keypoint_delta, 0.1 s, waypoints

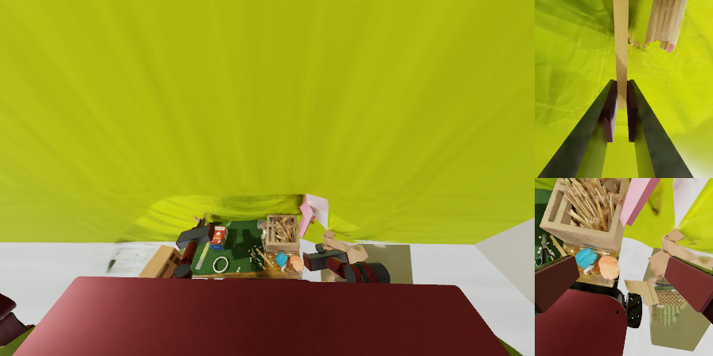R 232 751 274, -8 85 52, 99 0 16, 92. L -356 751 443, -11 31 94, -96 19 -18, 9. Base. Camera 965, 1 68 73, 100 -1 0

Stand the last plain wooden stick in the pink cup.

R499501500501500498501500499 L477497512512473511504477506 B500500500
